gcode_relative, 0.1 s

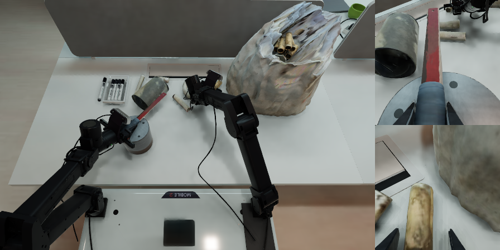R 557 -168 18, 68 -53 -51, -60 -80 3, 42. L 281 184 132, 73 -55 -42, -61 -79 -4, 26. Camera -158 -18 879, 51 -1 -86, 0 -100 1

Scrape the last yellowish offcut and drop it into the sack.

T1 G91 G1 X0.5 Y-0.1 Z-0.2 A-0.2 B-0.1 C0.1 S0.0
T2 G91 G1 X0.0 Y0.0 Z0.0 A0.0 B0.0 C0.0 S0.0
